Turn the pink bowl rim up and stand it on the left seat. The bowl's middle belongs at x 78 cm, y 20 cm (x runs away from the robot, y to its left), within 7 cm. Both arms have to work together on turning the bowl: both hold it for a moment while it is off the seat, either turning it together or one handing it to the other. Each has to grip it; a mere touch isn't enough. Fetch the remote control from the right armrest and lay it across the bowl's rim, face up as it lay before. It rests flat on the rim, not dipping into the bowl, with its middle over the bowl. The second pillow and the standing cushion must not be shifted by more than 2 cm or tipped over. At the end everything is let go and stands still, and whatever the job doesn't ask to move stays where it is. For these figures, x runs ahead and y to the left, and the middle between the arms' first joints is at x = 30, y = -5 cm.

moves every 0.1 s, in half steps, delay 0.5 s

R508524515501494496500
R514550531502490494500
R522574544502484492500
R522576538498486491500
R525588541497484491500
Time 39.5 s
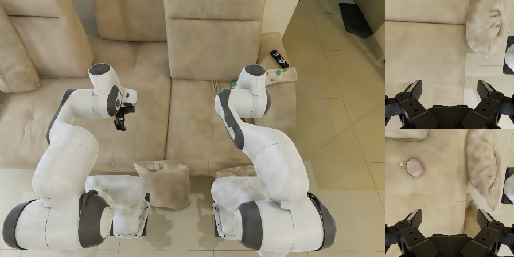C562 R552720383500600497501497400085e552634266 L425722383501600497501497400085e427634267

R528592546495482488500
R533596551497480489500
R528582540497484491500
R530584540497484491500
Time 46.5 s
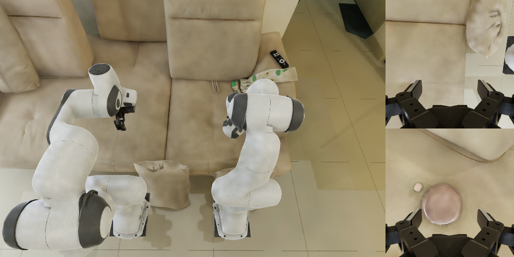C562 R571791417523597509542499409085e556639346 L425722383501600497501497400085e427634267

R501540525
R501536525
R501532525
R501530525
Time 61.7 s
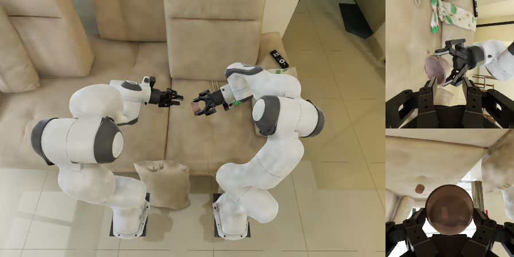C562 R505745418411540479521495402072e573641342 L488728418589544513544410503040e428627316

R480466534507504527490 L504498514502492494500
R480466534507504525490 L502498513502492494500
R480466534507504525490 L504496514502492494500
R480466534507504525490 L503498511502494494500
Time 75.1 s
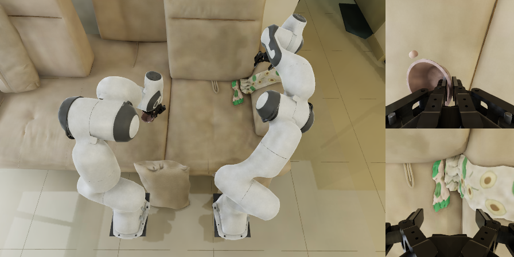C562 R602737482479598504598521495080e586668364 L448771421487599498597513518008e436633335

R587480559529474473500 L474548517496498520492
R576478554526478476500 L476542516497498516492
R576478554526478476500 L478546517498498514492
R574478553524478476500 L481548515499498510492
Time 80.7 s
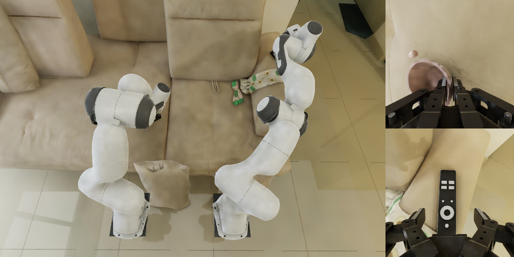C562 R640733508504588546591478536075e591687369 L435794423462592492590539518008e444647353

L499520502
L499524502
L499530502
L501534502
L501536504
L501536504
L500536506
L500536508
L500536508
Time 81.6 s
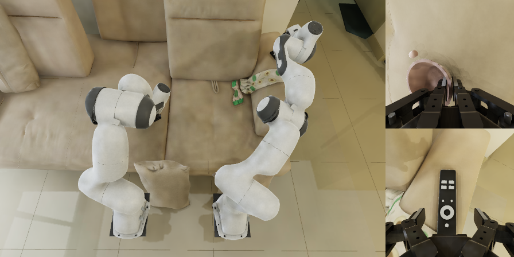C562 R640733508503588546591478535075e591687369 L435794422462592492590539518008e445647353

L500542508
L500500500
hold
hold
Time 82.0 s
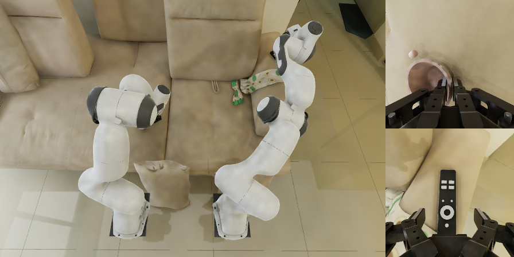C562 R640733508503588547591478535075e591687369 L435797422462592492590539518008e445648355

hold
L500500500500500500520
L500500500500500500520
L500500500500500500520
L500500500500500500509
hold
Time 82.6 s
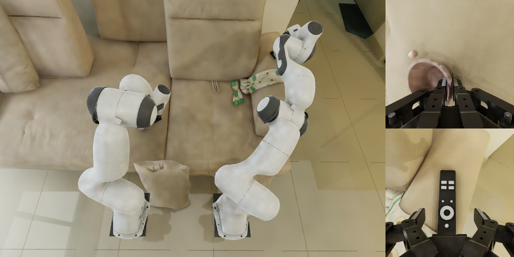C562 R640733508503588547591478535075e591687369 L435797422462592492590539518008e445648355

hold
hold
hold
hold
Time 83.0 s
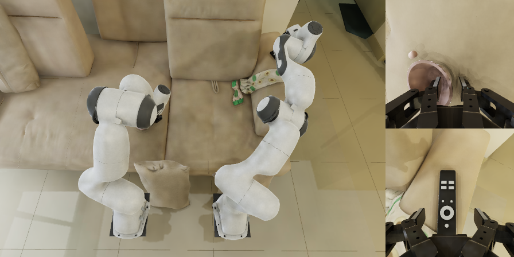C562 R640733508503588547591478535075e591687369 L435797422462592492590539518028e445648355

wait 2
R498510506 L502472499
R497520512 L504442499501500498500
R495526515502500501500 L504420499
R496534522504500501492 L484406491500500494500
R494540527504500501492 L463404483499500489500
R497538530506500502493 L454418478497500489500
R499536533506500502500 L438432471496500484500
R500536529 L430444469495498482500
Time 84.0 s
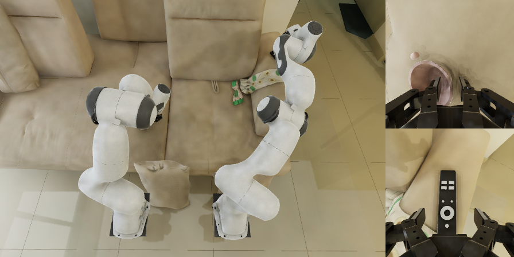C562 R640734508503588547591478535075e591687369 L435794423462592493590538519028e444646353

R501534525504498501500 L424450469496498480500
R503526518 L443464475497500482500
R506522516 L444462477499500481509
R504520514506496495500 L444462479502500480509
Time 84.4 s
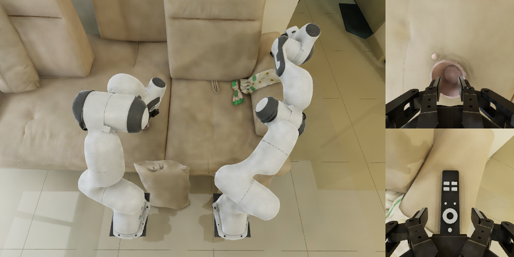C562 R639737510502588547591479535067e591690371 L431781423464593496591536519028e439639345

R504516514504496493500 L461472484501500484507
R502512513504496493500 L476482491501500488500
R502510515504496493500 L495492494500500492500
R502506513504496493500 L509500498500502492500
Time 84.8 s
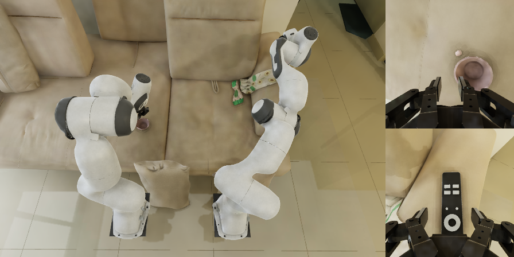C562 R638742512501587549592481533067e589696373 L419774420470595494593530519028e432634337

R502506513506496493500 L512502501500502494500
R502506513506496495500 L512502501500502494500
R507504512506496495500 L508502502
R514492508506500495500 L504502501
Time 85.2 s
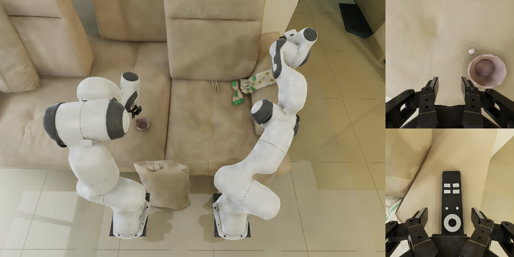C562 R639743512501587549593481533067e589698373 L412769418475597495595526520036e429632332

R525474505507502496500
R530458503507504496500
R527454502507504498500
R519464499
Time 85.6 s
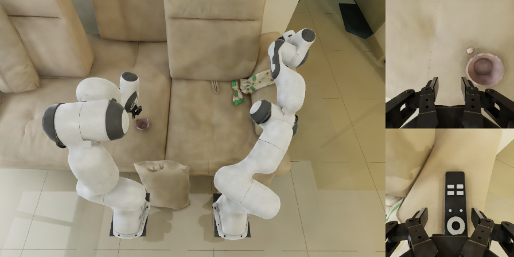C562 R636746513500588548592481535067e588699374 L413769418477597495595524519036e428632332

R507482498
R499498496
R495506494
R495506496
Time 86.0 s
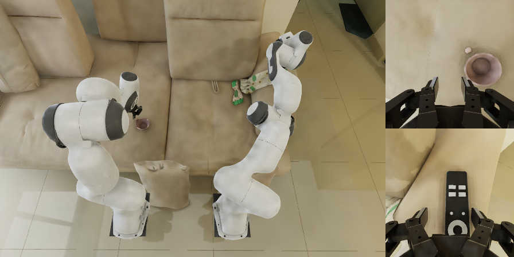C562 R637747514502587550591478535067e586704375 L413770418478597495596523519036e428632332

R497504497
R497504497
R496502499
hold
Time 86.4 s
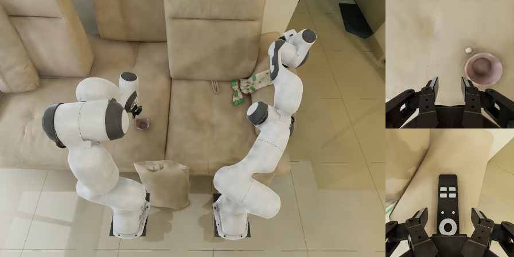C562 R639743514503586552591477533067e586704375 L413770418478597495596523519036e428632332

hold
hold
R501496498
R501494498
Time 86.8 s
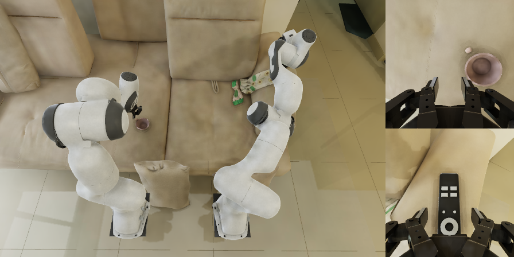C562 R639744514502586551591478534067e586704375 L413770418478597495596523519036e428632332

R502494499
R502496499
hold
hold
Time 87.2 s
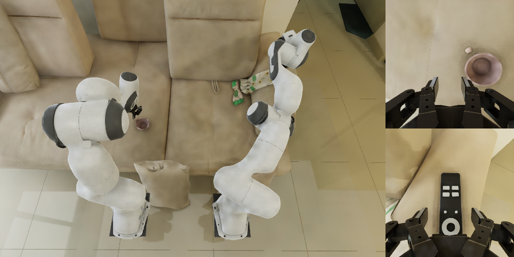C562 R639744514502586551591478534067e586704375 L413770418478597495596523519036e428632332

hold
hold
hold
hold
hold
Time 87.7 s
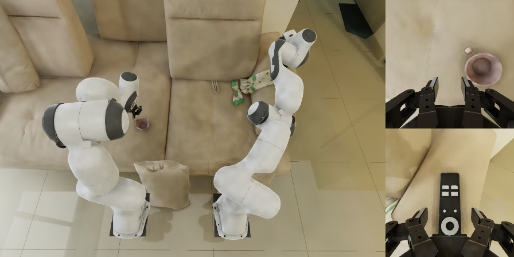C562 R639744514502586550591478534067e587703375 L413770418478597495596523519036e428632332

hold
hold
hold
hold
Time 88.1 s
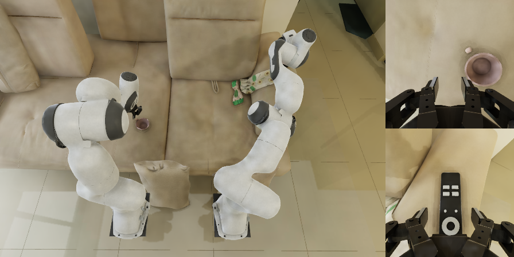C562 R639744514502586550591478534067e587702374 L413770418478597495596523519036e428632332

R501504504508498502500 L474486496501498496512
R500506506515496505500 L448472493501498490512
R502508507519494506500 L436466491501500488511
R501514502519492506500 L420452489505500485513
R498514493515490506500 L417444486505500483512
R494510492511490505500 L430444483505500485510
R493510496509490505500 L431444480505502485512
R494510500507490504500 L436446477503502484512
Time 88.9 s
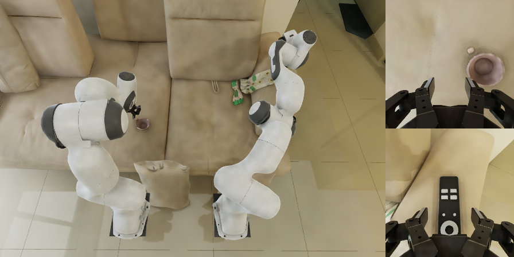C562 R639744516501584555592478532067e588701374 L410769417480598495596521519048e427631331

R495512503505492504500 L443450475501502484511
R497510503504494501500 L461460478500502487500
R501512504504496501500 L468464482499502489513
R502514507504496501500 L477468487498502491512
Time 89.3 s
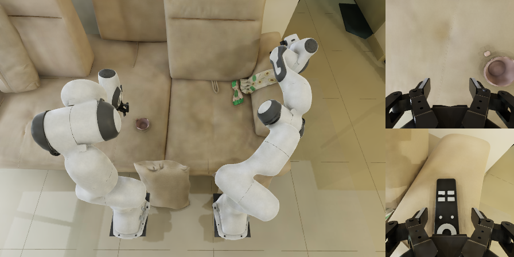C562 R640746517497578562592478532067e594696370 L397764417487599497597513520061e423630327

R502514507 L479470487498502491510
R504516507 L478470489498500491500
R504516507 L479470492498500491500
R504516507 L481470492498500493500
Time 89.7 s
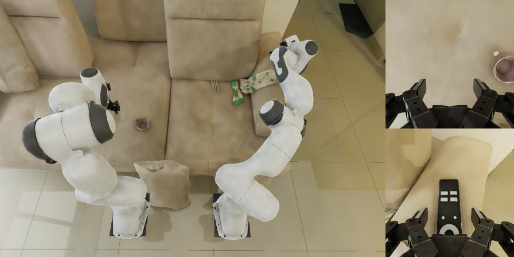C562 R639747517495577563592479533067e595695369 L387759415493600500598507520074e421629323

R503516509 L483472493498502493500
R505514510504496499500 L486472492498502493500
R505514510504496499500 L486474492496502493500
R505514512504496499500 L490476493496502493500
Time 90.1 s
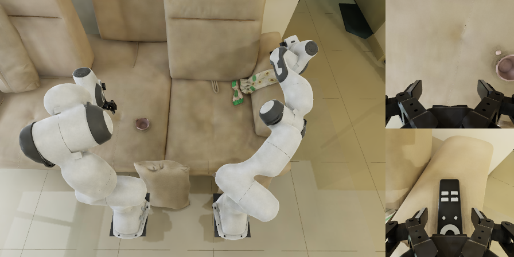C562 R639747517495577563592479533067e595695369 L384757414496600501598504520085e420629321

R505512512 L495478494497502495500
R505510512 L499480496
R505510512 L504482495
R505508512 L504484495
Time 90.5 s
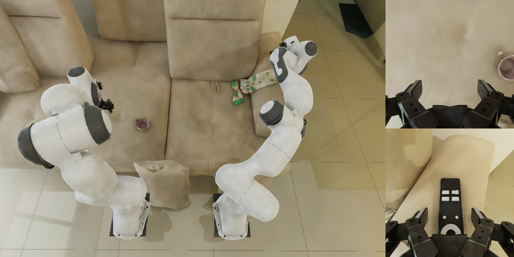C562 R639748516494577563592479534067e595695369 L381755414497600501598502521085e419628321

R509504511 L504484495
R516494511 L504484495
R523478507504502499500 L503488497
R524472503 L501494498
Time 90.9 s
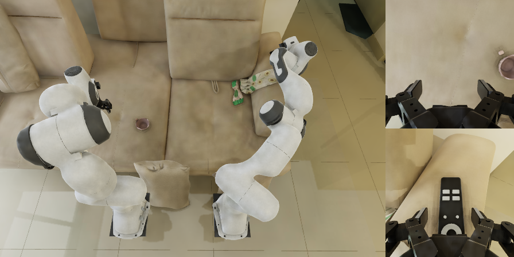C562 R638749516494577563592479534067e595696369 L379754414498600501598502520085e419628320

R519474499
R511482497
R502490499 L498504499
R496498499 L500504500
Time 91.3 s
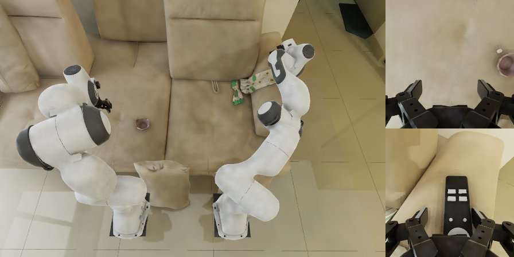C562 R637753518492577563591479536067e594699370 L380753413499600500598501520085e419628319

R494500498
R494500498
hold
hold
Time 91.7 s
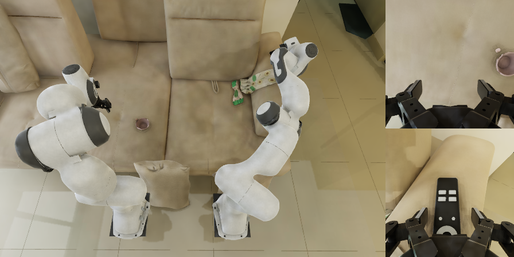C562 R640750518493576565591478535067e593701371 L380752413500600500598500520085e419628318

hold
hold
hold
hold
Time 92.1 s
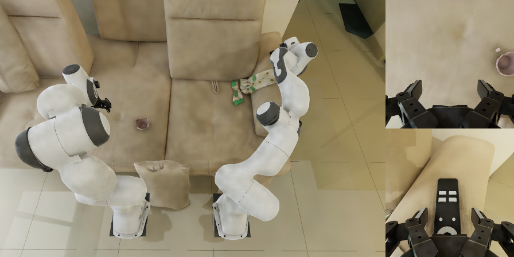C562 R640750518493576565591479535067e593701371 L380752413500600500598500520085e419628318

hold
hold
R502496499
R502496499
R502496499
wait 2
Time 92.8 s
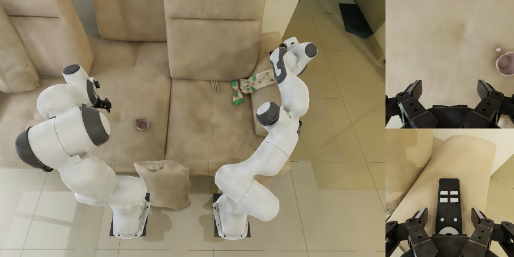C562 R639750518493576564591479535067e593701371 L380752413500600500598500520085e419628319

hold
hold
hold
hold
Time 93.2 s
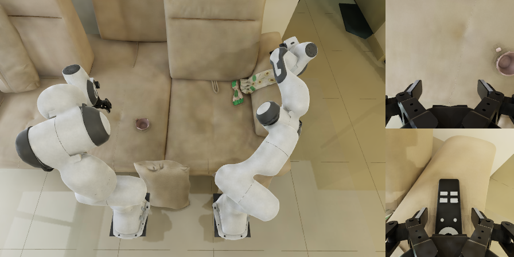C562 R639750518493576564591479535067e593700371 L380752413500600500598500520085e419628319

hold
R502500501502502501460
R502500501502502501460
R502500501500502500460
R500500500500500500460
R500500500500500500461
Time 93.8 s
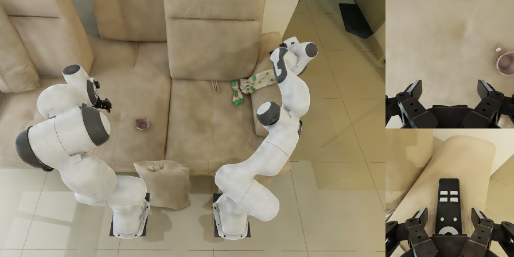C562 R639750518493576564591479535067e593700371 L380752413500600500598500520085e419628319

R500500500500500500461
R500500500500500500461
hold
hold
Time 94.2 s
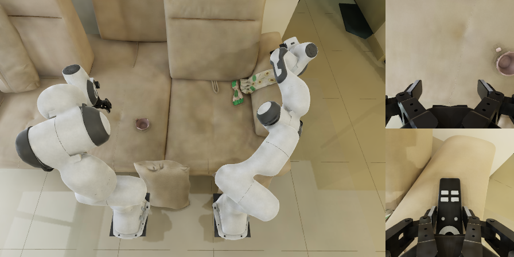C562 R639750518493576564591479535039e594700371 L380752413500600500598500520085e419628319

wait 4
R490476485
R479452471
R465442448499496502490
R453438426498494501490
R451450419495492503490
R444466406493492502490
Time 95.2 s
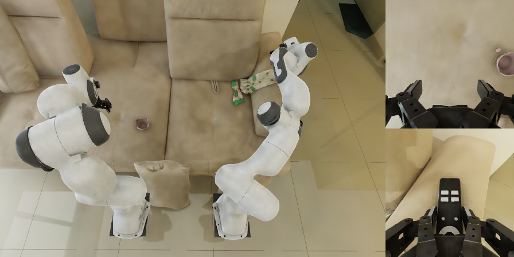C562 R639750518493576565591478535039e594698370 L380752413500600500598500520085e419628319

R441478403495492503490
R437482402496492501490
R449486424498494501490
R444486429498492499490
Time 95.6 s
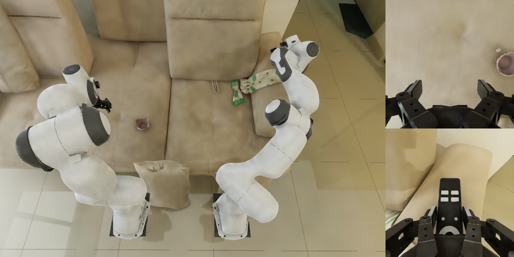C562 R636742514492575566591478535039e598686364 L380752413500600500598500520085e419628319

R438486434500490500490
R432484434500488500490
R423488437502486501490
R418490440502486501490
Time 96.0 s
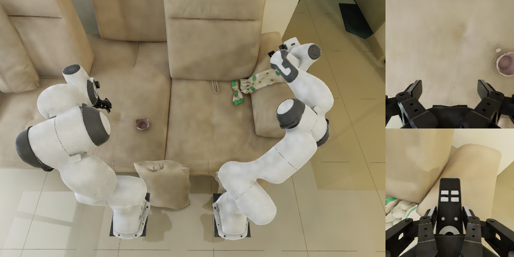C562 R629738502489576564590480539039e602670353 L380752413500600500598500520085e419628319

R414492445502486499490
R412498453502486499490
R409500461502484499490
R410500467502484499490
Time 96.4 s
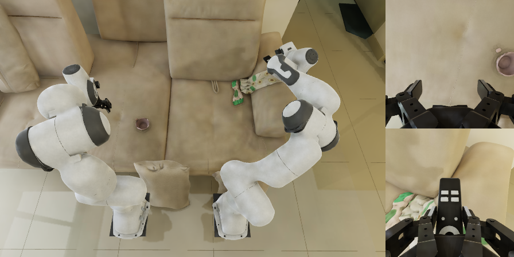C562 R621738492486577562589483542039e602661345 L380752413500600500598500520085e419628319

R433496478502488499490
R435494481505488497490
R433494480505488497490
R423494479504486499490
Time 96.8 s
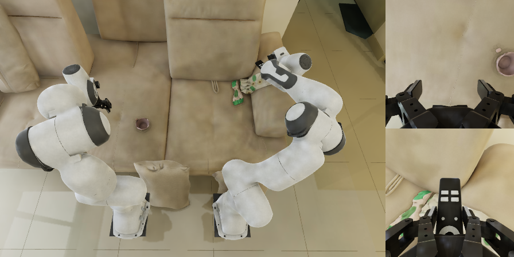C562 R608739484481577561587485547039e601655340 L380752413500600500598500520085e419628319

R438492484504488499490
R436492485504488499490
R432492484505488497490
R422494481505486497490
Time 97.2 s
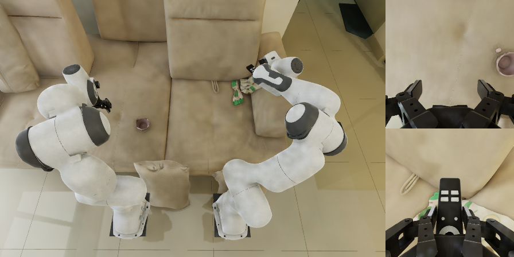C562 R595742479477578559585486551039e599652337 L380752413500600500598500520085e419628319

R437490488505488497490
R435490487504488499490
R433490486506488500490
R424492484506486500490
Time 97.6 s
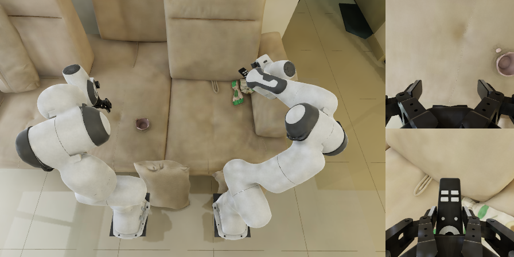C562 R584745475473578557582488555039e598650336 L380752413500600500598500520085e419628319

R438488490507488498490
R434490489507488498490
R433490488507488498490
R422492487504488499490
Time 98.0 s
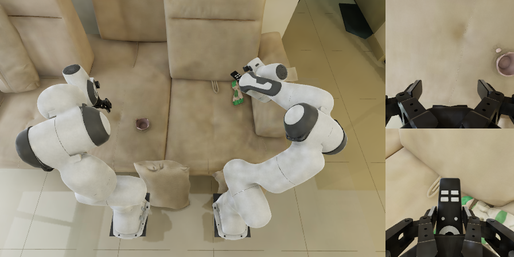C562 R573747471469578555580489560039e597649336 L380752413500600500598500520085e419628319

R437488494504490499490
R431490494506488500490
R426490495507488498490
R414492493506488500490
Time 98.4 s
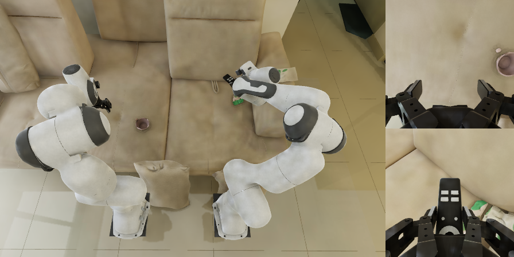C562 R562749466466577553577491563039e596649336 L380752413500600500598500520085e419628319

R429490500506490500490
R425490499506490500490
R423490498506490500490
R414492495506490502490
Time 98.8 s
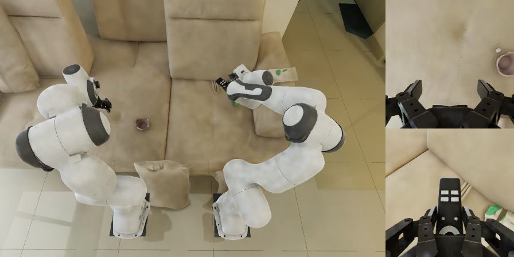C562 R552751462462577551574492567039e595648336 L380752413500600500598500520085e419628319

R427488501504492499490
R423488500504492501490
R419490499504492501490e477500522
R411492497506492502490
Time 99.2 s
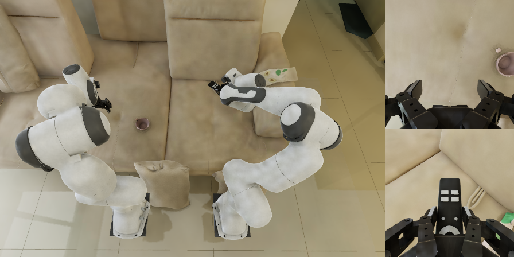C562 R541754458459577548570493571039e594648338 L380752413500600500598500520085e419628319

R429490502506492502490
R425494501506492502490
R423496500506490502490
R413498499506490502490
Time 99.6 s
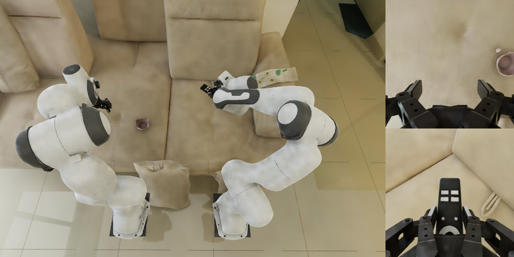C562 R530756454455577546566493575039e591648340 L380752413500600500598500520085e419628319

R425494505506490502490
R420496503506490502490
R416496502506490502490
R406500499505488504490
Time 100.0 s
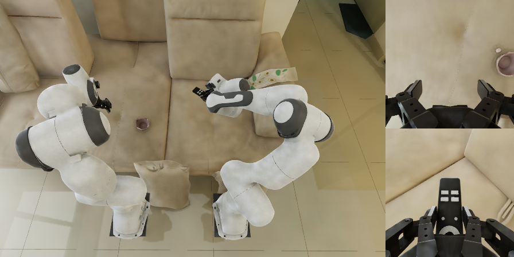C562 R519757450453577543563495577039e589648343 L380752413500600500598500520085e419628319

R420496503505490504490
R416498502507490504490
R412498501507490504490
R402502498507490506490
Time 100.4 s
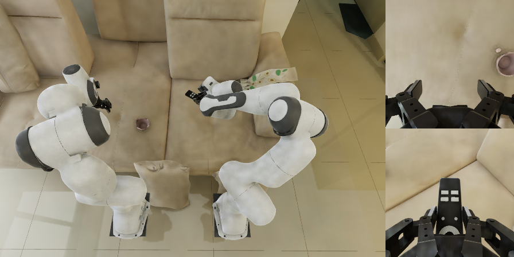C562 R510759446450577541560496580039e586648346 L380752413500600500598500520085e419628319

R416500502505492506490
R410500502504492507490
R408502502504490507490
R398504499503490509490
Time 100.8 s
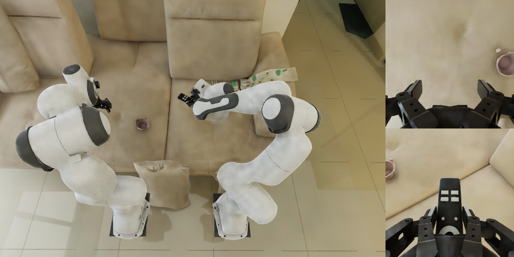C562 R498761442448577538555496583039e580649350 L380752413500600500598500520085e419628319

R410502507503492509490
R404504507503492509490
R400506508503492511490
R388508506501490511490
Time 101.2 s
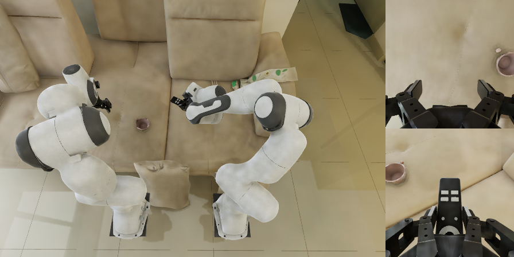C562 R488763438446577536551496586039e575649353 L380752413500600500598500520085e419628319

R402504515500492513490
R396506513500492513490
R394508512502492513490
R385512510500490513490
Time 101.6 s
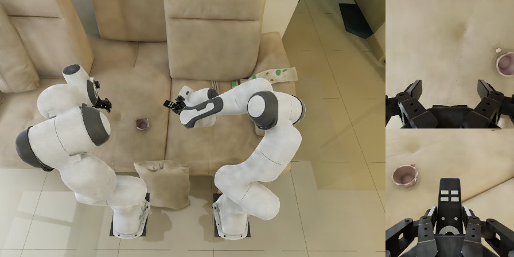C562 R478765433445577533547496588039e570650356 L380752413500600500598500520085e419628319

R399510512500492513490
R392512512500492513490
R390514511500494513490
R385518510500492513490
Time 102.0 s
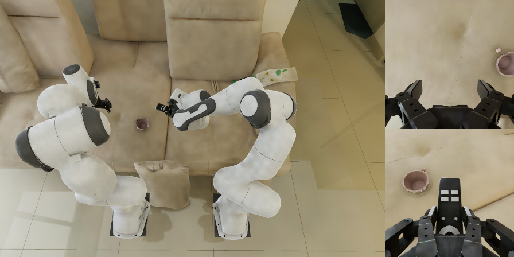C562 R467767429443576530542497591039e564651359 L380752413500600500598500520085e419628319

R377526505500492513490
R373532506501492511490
R386532510501494511490
R394538514501496511490
